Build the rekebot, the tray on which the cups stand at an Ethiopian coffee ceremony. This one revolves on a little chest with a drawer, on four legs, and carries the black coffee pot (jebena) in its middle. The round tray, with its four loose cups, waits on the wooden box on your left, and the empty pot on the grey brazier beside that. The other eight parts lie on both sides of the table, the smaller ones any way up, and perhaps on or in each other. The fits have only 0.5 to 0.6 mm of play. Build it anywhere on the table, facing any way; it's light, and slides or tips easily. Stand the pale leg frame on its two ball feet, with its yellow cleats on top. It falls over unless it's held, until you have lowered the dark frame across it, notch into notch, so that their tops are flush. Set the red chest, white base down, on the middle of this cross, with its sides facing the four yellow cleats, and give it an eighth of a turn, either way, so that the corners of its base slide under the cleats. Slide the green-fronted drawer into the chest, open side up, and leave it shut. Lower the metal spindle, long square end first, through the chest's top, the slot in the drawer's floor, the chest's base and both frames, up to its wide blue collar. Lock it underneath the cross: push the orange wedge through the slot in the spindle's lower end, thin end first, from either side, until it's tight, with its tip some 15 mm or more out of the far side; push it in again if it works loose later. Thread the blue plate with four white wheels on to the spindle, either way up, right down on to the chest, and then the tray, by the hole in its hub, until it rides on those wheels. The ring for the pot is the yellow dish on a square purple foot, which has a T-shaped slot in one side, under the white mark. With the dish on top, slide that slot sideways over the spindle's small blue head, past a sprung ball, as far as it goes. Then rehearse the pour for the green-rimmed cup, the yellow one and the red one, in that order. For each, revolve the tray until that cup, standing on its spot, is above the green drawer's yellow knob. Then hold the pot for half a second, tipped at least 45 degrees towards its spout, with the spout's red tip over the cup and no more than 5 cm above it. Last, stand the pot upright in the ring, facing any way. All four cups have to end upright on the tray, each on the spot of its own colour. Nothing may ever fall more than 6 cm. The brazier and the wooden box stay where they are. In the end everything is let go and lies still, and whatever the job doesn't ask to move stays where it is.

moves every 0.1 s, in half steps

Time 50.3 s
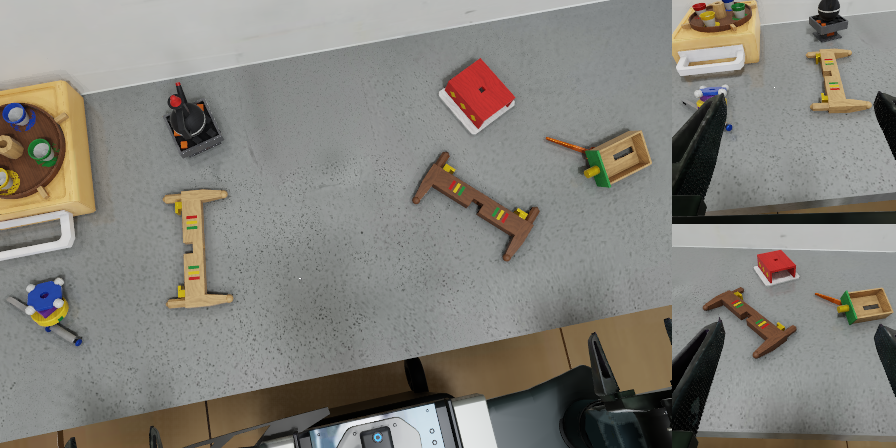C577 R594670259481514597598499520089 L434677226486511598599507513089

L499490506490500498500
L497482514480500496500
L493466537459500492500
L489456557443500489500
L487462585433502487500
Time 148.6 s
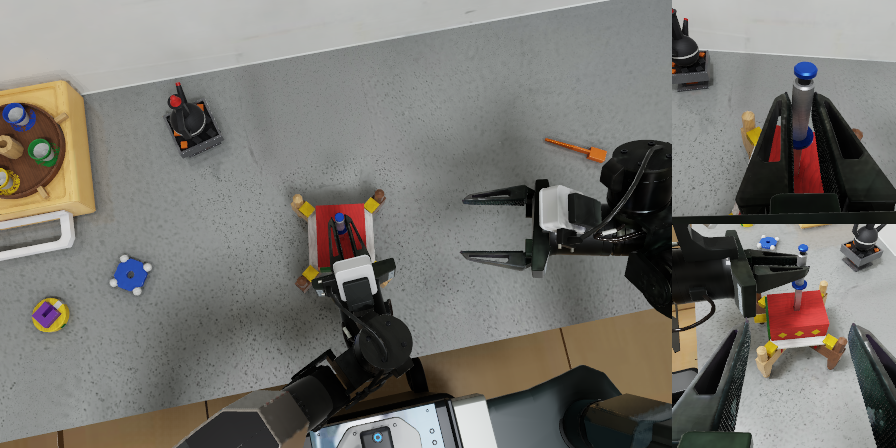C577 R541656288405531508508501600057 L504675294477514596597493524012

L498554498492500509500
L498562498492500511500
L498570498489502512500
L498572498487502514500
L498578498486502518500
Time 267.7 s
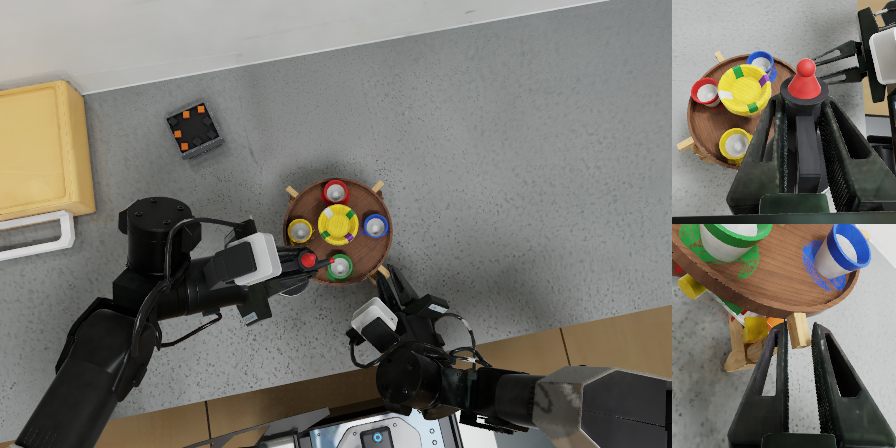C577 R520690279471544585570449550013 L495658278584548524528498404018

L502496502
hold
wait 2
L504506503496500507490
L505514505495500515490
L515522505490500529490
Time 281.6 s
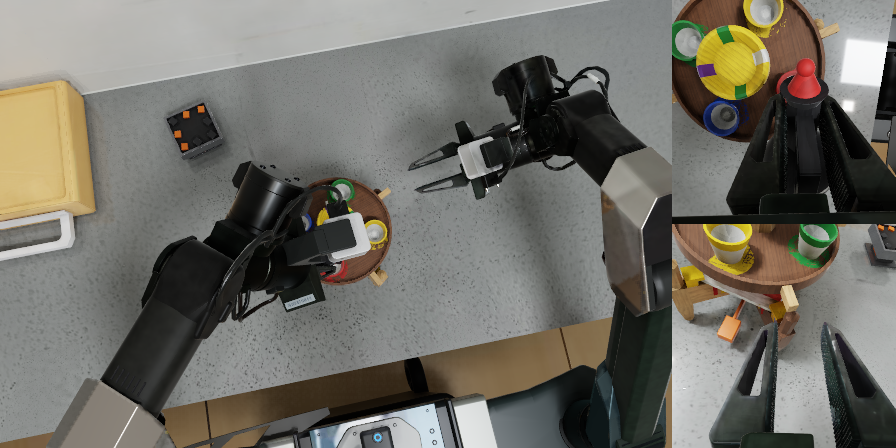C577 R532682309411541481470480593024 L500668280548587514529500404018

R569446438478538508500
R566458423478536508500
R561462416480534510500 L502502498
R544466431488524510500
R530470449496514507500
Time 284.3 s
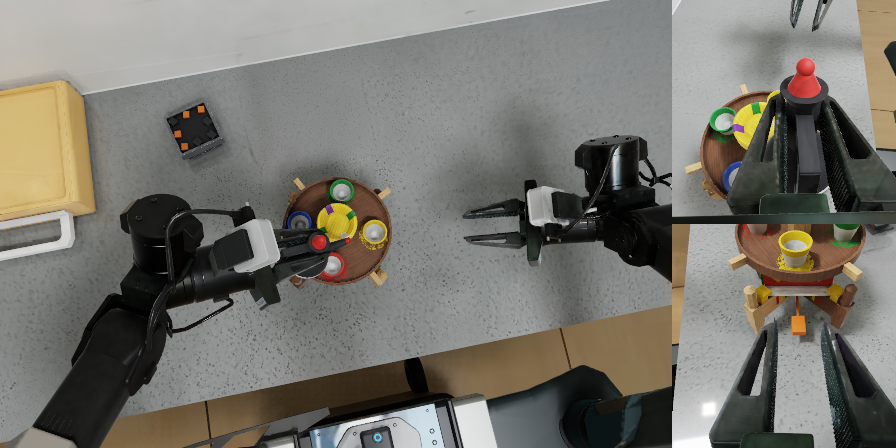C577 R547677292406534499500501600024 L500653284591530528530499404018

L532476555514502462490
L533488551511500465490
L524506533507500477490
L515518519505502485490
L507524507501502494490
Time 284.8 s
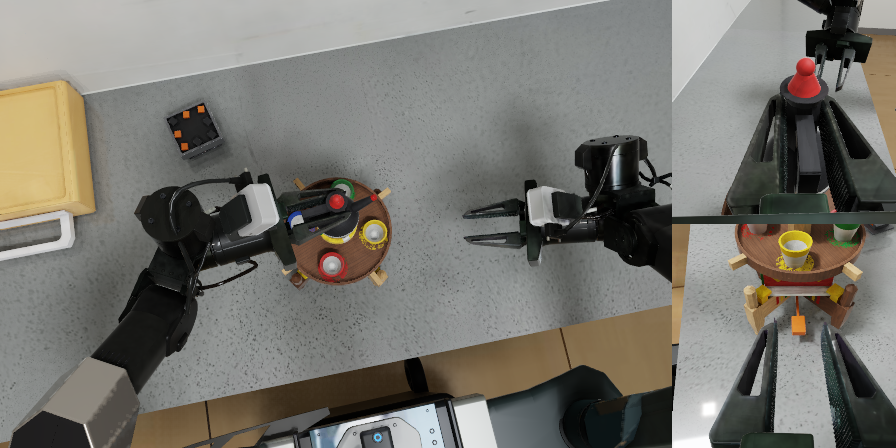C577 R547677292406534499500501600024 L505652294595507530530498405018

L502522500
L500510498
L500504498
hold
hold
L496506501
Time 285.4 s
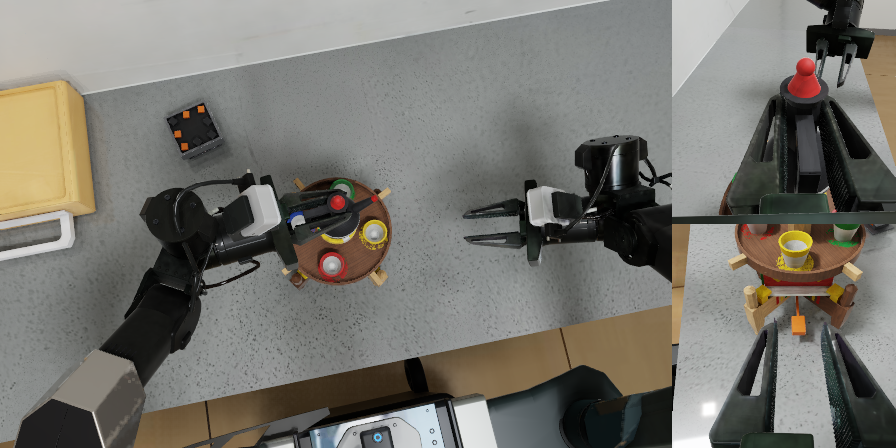C577 R547677292406534499500501600024 L506654294595506530530498405018

L491510504
L489514504
L491516504
L491516502
L496516501
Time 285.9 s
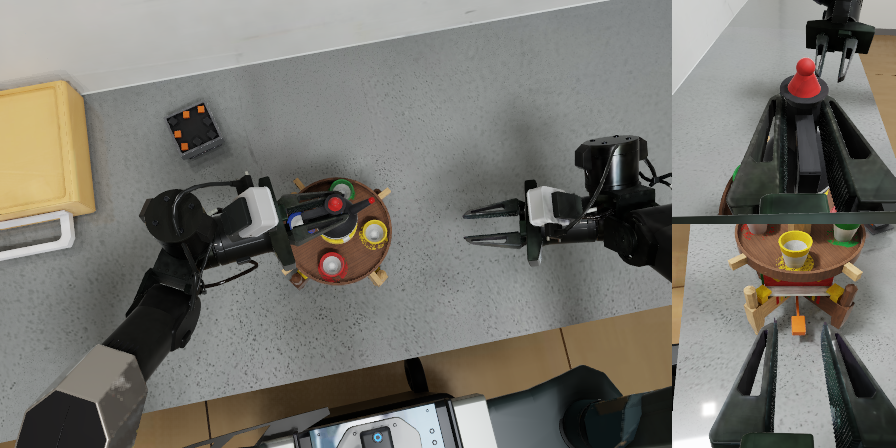C577 R547677292406534499500501600024 L505656294596506529529499404018

L496516501
L496512501
L496510501
L496508501
L496506501
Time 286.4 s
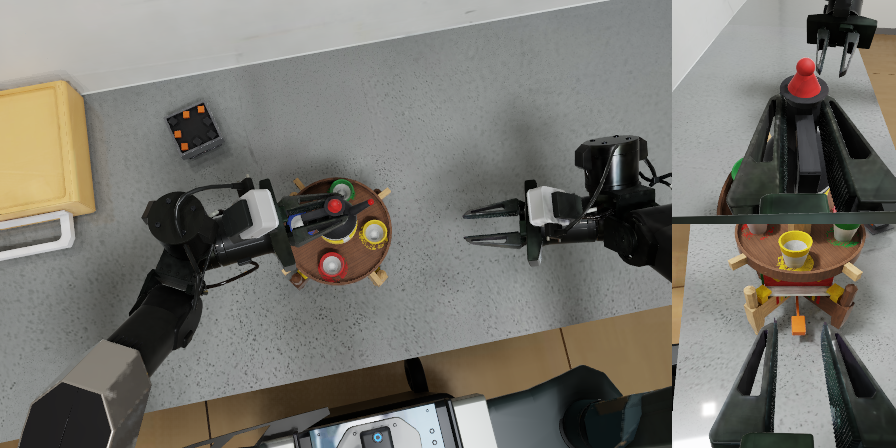C577 R547677292406534499500501600024 L505658294596506529529499404018

L496504501
L496502501
L496502501
hold
hold
L498502502500498500514
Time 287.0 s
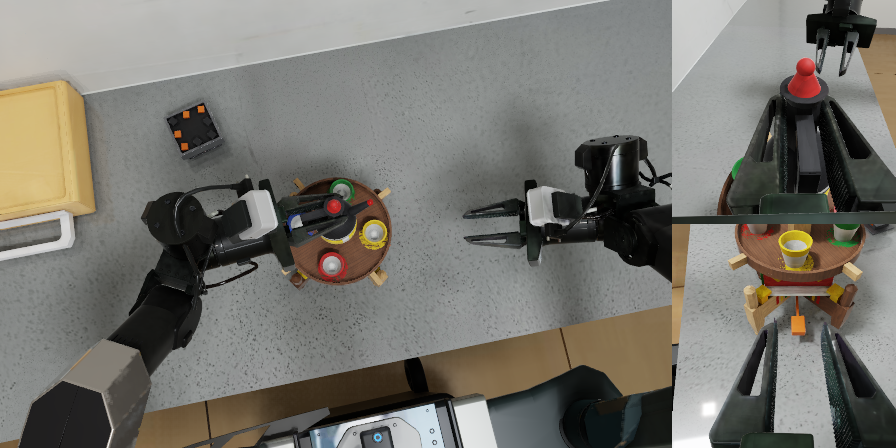C577 R547677292406534499500501600024 L505658294596506529529499404018

L498502502500498500513
L500502500500500500511
hold
hold
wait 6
L500498500500500500492
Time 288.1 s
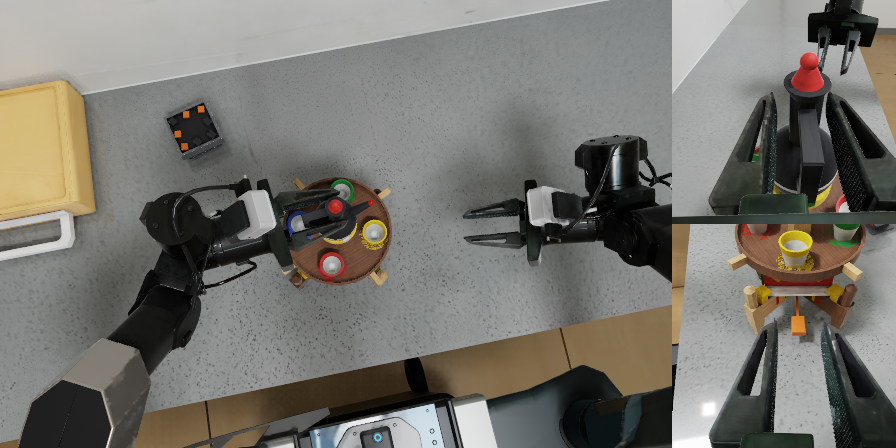C577 R547677292406534499500501600024 L504659294595506529529499404028

L500498500500500500492
L500500500500500500495
hold
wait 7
L498498500500500500507
L498496498500500500507
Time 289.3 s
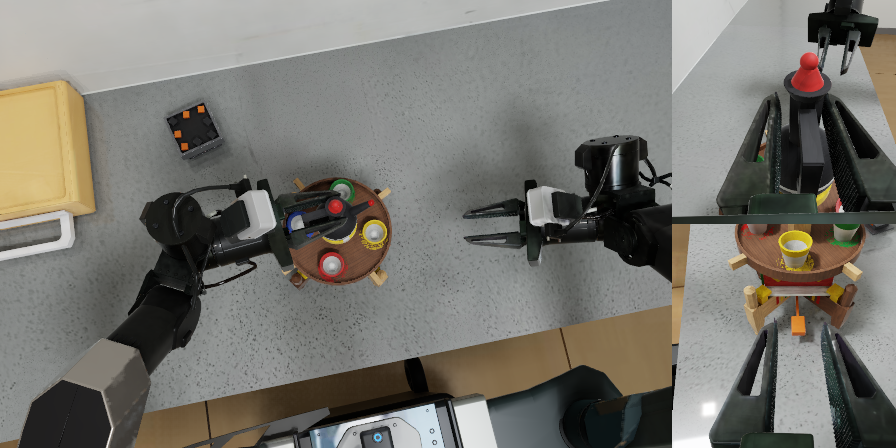C577 R547677292406534499500501600024 L504659294595506529529499404026

L487494495500500500508
L475492491500500500505
L454490487
L444488483
L454490487
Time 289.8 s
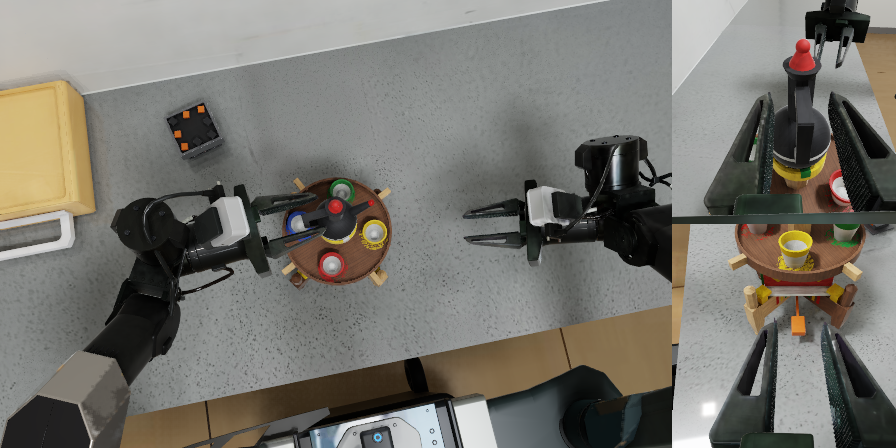C577 R547677292406534499500501600024 L497657292596506529529500404032

L462492488
L467494489
L469494492
L473496493
L479496494
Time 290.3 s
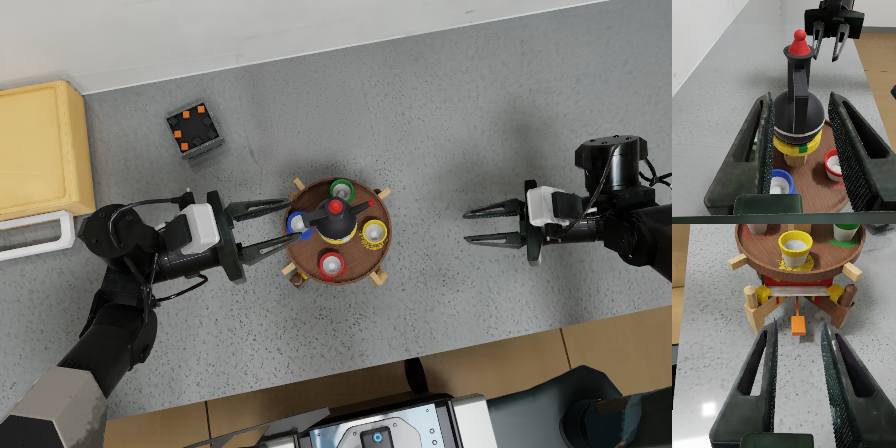C577 R547677292406534499500501600024 L490656290595506529529500404032

L483498495
L485498495
L483498495
L483496495
L487498495
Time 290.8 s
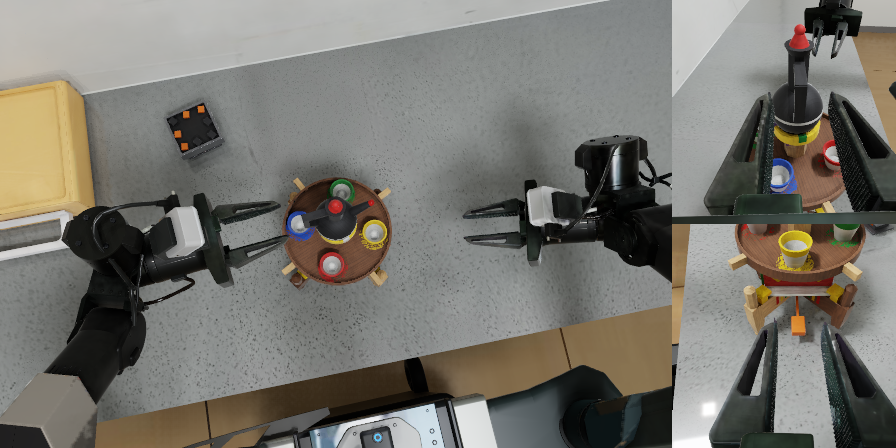C577 R547677292406534499500501600024 L486655289595506529529500404032

L493498496
L496500497
hold
hold
hold
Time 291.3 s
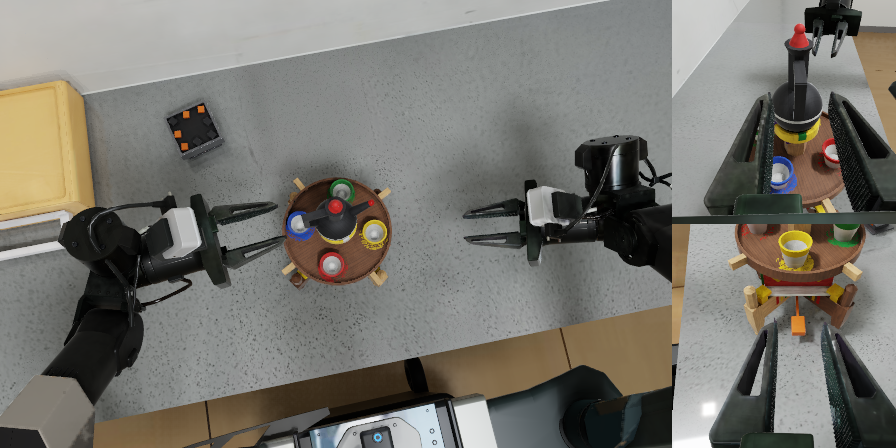C577 R547677292406534499499501600024 L486655289595506529529500404032

hold
hold
hold
hold
hold
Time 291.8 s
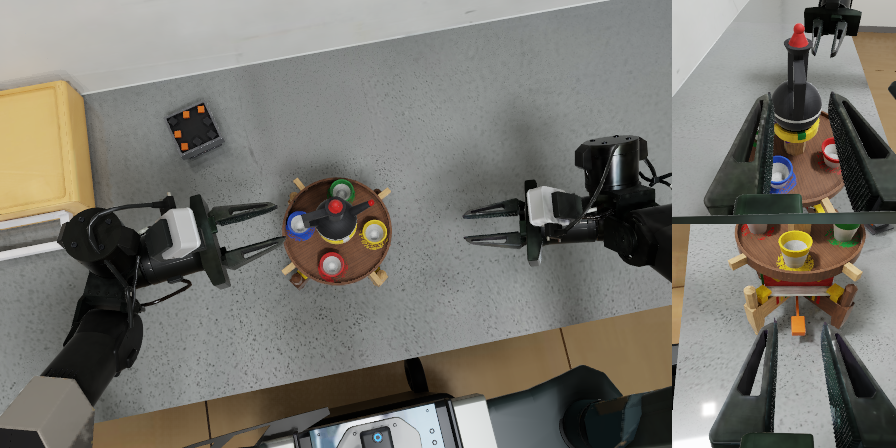C577 R547677292406534499499501600024 L486655289595506529529500404032

hold
hold
hold
hold
hold
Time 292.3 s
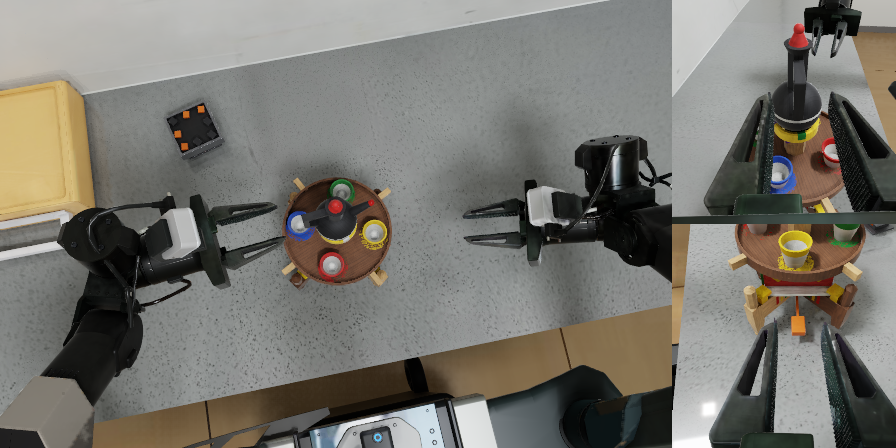C577 R547677292406534499499501600024 L486655289595506529529500404032

done
